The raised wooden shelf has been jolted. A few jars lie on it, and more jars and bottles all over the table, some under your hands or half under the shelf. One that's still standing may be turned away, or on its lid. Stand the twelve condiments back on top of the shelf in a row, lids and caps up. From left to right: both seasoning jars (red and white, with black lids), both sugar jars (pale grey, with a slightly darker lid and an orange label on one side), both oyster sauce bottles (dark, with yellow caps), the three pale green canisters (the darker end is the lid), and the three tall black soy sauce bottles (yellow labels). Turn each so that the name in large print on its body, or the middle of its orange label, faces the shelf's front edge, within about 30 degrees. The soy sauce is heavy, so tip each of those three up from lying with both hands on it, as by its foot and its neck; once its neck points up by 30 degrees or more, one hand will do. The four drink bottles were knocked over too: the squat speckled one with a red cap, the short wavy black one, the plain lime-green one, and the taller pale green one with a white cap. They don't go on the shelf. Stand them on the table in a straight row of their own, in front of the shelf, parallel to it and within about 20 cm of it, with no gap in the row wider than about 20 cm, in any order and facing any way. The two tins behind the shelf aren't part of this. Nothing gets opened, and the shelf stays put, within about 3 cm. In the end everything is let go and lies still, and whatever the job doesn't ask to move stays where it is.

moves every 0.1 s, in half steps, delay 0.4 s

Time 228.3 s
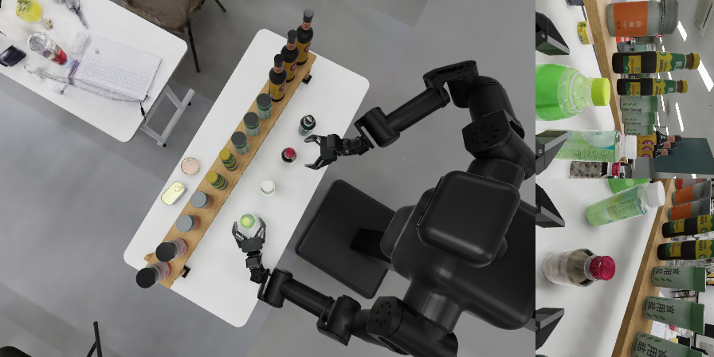C582 R533754312413550501500499600091e650687346 L478755252482499598598500518088e557719172

L512504460
L508502464
L505502465
L505502467
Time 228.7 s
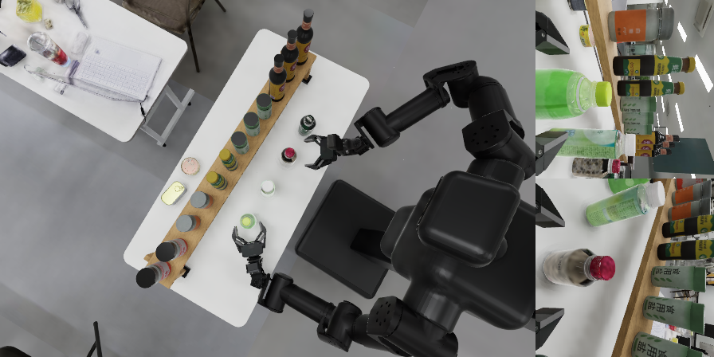C582 R533754312413550501500499600091e650687346 L479755247482499598598499518088e558718168

L503502475
L504502480
L503502482
L503502482
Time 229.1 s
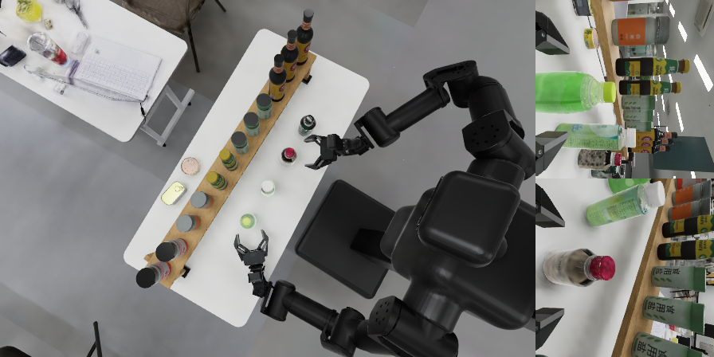C582 R533754312413550501500499600091e650687346 L481755240482499598598499518088e560717164

L503500482
L503500482
L501502487
L500502494
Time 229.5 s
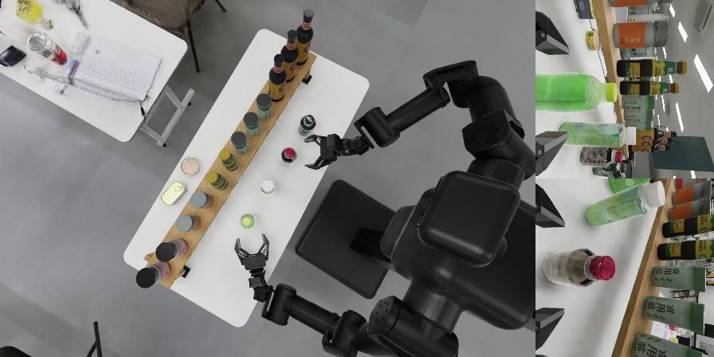C582 R533754312413550501500499600091e650687346 L481755236482499598598499518088e561716162

L500502496
L500502496
L500504496
L500504496
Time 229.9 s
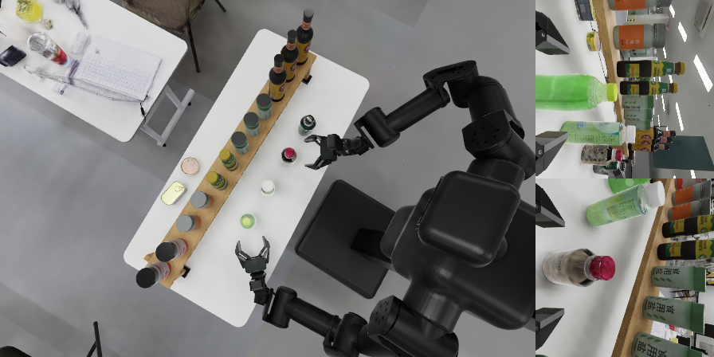C582 R533754312413550501500499600091e650687346 L482754234482499598598499518088e561716161

hold
hold
hold
hold
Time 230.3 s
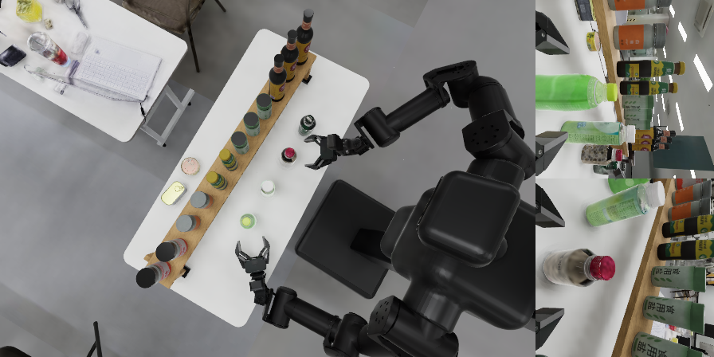C582 R533754312413550501500499600091e650687346 L482754234482499598598499518088e561716160

hold
hold
hold
hold
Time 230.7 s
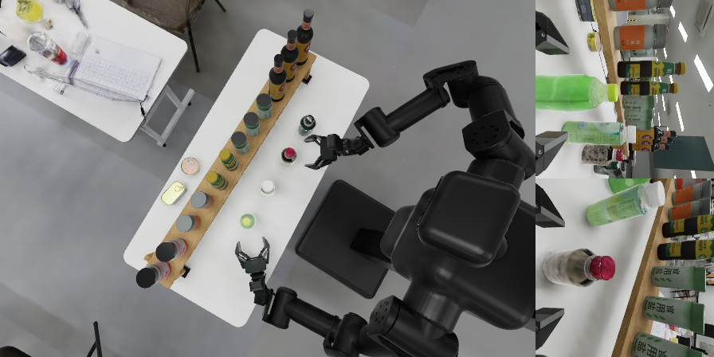C582 R533754312413550501500499600091e650687346 L482755234482500598598499518088e561716160

hold
hold
hold
hold
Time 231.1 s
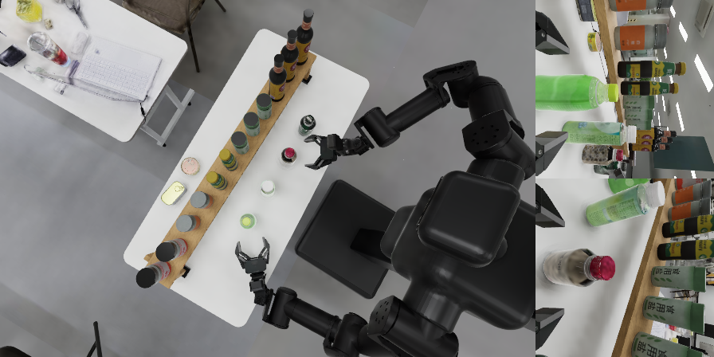C582 R533754312413550501500499600091e650687346 L482755233482500598598499518088e561716160

done
